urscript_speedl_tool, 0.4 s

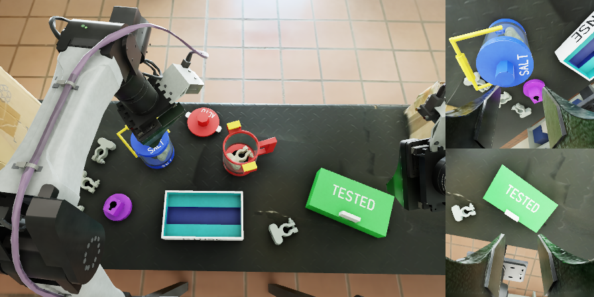R 301 465 128, -10 85 51, 98 0 19, 40. L -153 546 258, 19 98 4, 56 -8 -82, 51. Camera 702, 0 93 38, 100 0 0

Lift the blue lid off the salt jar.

speedl(in_tool([0.000, 0.000, 0.000, 0.00, 0.00, 0.00]), a=5) # right
rq_move(138) # right
speedl(in_tool([-0.003, -0.002, 0.004, 0.00, -0.01, 0.00]), a=5) # left
rq_move(105) # left
